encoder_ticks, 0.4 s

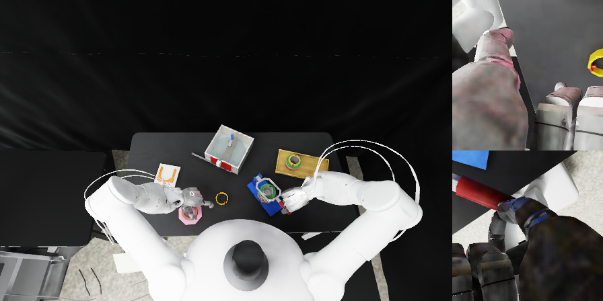R joints 140 -41 -85 109 -137 -50 26, 279 -221 153, 5 7 -100, 24 -97 -5, 0, tips -33 -97 186, -33 -100 187, -18 -80 94, 2 -80 88, 23 -81 82. L joints 124 -39 -81 109 -96 -34 13, 281 176 96, -21 -16 -97, 60 -80 0, 76, tips -51 59 197, -50 147 197, -17 77 97, 3 78 92, 24 78 85. Camera 8 50 1295, 45 1 -90, 0 -100 -1
3638,1583,1083,3293,494,1477,2347,0,-33,-97,186,-33,-100,187,-18,-80,94,2,-80,88,23,-81,82,3456,1599,1122,3286,950,1657,2196,76,-51,59,197,-50,147,197,-17,77,97,3,78,92,24,78,85

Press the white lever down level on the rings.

3591,1588,1091,3270,490,1474,2338,0,-33,-96,186,-33,-100,187,-18,-80,94,2,-80,88,23,-81,82,3456,1599,1122,3286,950,1657,2196,78,-50,60,197,-49,146,198,-17,77,97,3,78,91,24,78,85
